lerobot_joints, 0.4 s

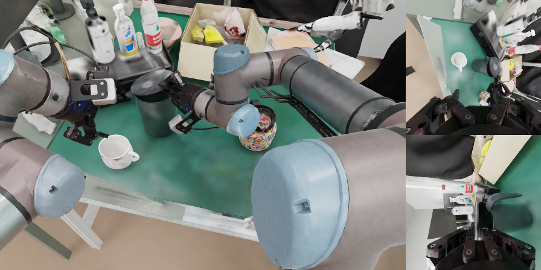R joints 101 -70 94 -2 59 78, 614 87 229, 68 65 -34, -24 -23 -94, 12. L joints 61 -114 125 -134 -96 87, 435 188 318, 41 -34 -84, 78 -35 52, 87. Camera -3 -7 858, 58 -2 -82, -1 -100 1
{"right_j1.pos": 100.7, "right_j2.pos": -69.6, "right_j3.pos": 94.4, "right_j4.pos": -1.9, "right_j5.pos": 59.4, "right_j6.pos": 78.4, "right_grip.pos": 14, "left_j1.pos": 61.3, "left_j2.pos": -113.5, "left_j3.pos": 125.5, "left_j4.pos": -133.9, "left_j5.pos": -95.6, "left_j6.pos": 87.0, "left_grip.pos": 99}

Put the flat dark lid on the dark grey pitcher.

{"right_j1.pos": 99.9, "right_j2.pos": -70.6, "right_j3.pos": 97.1, "right_j4.pos": -3.4, "right_j5.pos": 58.7, "right_j6.pos": 78.1, "right_grip.pos": 14, "left_j1.pos": 61.3, "left_j2.pos": -113.5, "left_j3.pos": 125.5, "left_j4.pos": -133.9, "left_j5.pos": -95.6, "left_j6.pos": 87.0, "left_grip.pos": 100}
